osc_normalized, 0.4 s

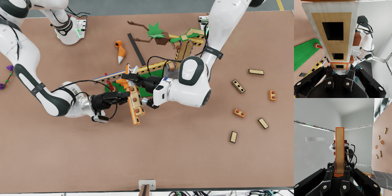R 596 -54 345, -5 92 38, -6 38 -92, 32. L 516 -65 347, -41 -85 -32, 6 -38 92, 53. Camera 867 30 1046, -34 -1 -94, 2 100 -2

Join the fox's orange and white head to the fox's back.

[-0.002, -0.001, 0.003, 0.000, 0.000, 0.000, 1.00, 0.004, 0.000, 0.001, -0.002, 0.005, 0.001, 0.73]
